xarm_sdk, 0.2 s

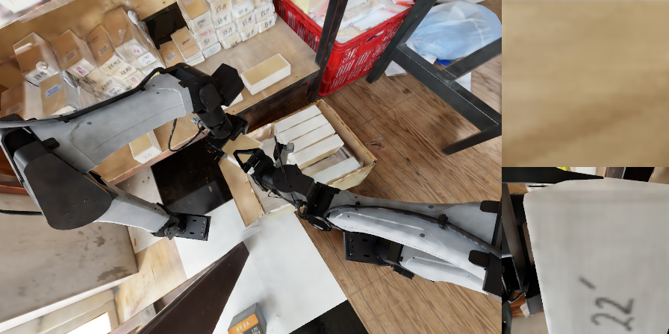R 202 86 126, 50 82 -28, -16 -23 -96, 98. L 267 137 100, -6 -11 -99, 85 -53 0, 84. Camera 54 -10 567, 29 17 -94, 10 -98 -15
right.set_servo_cartesian([201.5, 86.1, 126.2, -106.1, 0.7, -31.7])
right.set_gripper_position(846)
left.set_servo_cartesian([267.4, 136.8, 99.9, 179.7, 6.9, 58.0])
left.set_gripper_position(727)

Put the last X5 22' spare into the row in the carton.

right.set_servo_cartesian([208.5, 88.0, 119.4, -106.8, 0.3, -32.2])
right.set_gripper_position(498)
left.set_gripper_position(507)
